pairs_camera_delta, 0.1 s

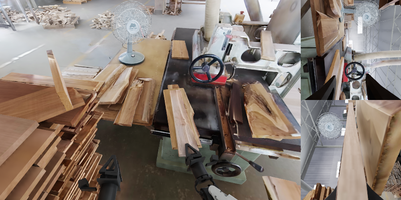R 178 226 712, -24 -65 72, 1 74 68, 20. L -141 237 579, 1 -67 74, 1 -74 -67, 41. Base. Head -16 42. Camera 725, 0 -74 -67

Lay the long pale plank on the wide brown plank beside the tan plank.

R: position x=-1 y=+0 z=-1 rotation rx=+0.3 ry=-0.1 rz=+0.0 grip=-20 | L: position x=+0 y=+0 z=+0 grip=+1 | base forward=+0 left=+0 turn_left=+0.0 | head pan=+0.0 tilt=+0.1
